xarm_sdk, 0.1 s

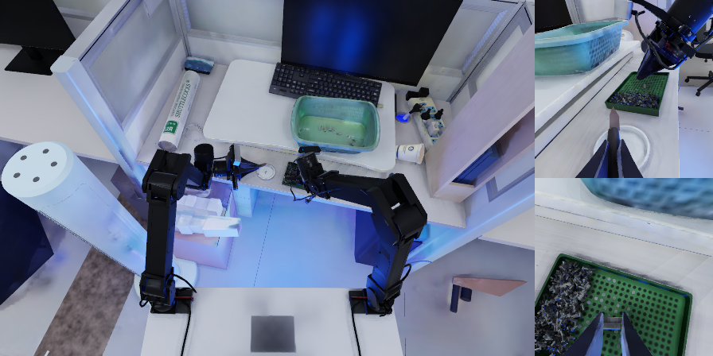R 415 -127 -18, 66 0 -75, 3 -100 3, 16. L 435 56 -8, 14 -99 -10, -99 -13 -7, 11. Camera -134 29 873, 51 -2 -86, 0 -100 2
right.set_servo_cartesian([414.7, -126.7, -17.6, 177.7, -41.1, 3.1])
right.set_gripper_position(154)
left.set_servo_cartesian([434.7, 55.9, -8.4, -143.8, -83.2, -118.2])
left.set_gripper_position(103)

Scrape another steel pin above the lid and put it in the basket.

right.set_servo_cartesian([410.8, -101.6, 2.6, 179.5, -38.2, 12.2])
right.set_gripper_position(0)
left.set_servo_cartesian([434.6, 55.7, -8.4, -142.7, -83.2, -119.3])
left.set_gripper_position(0)
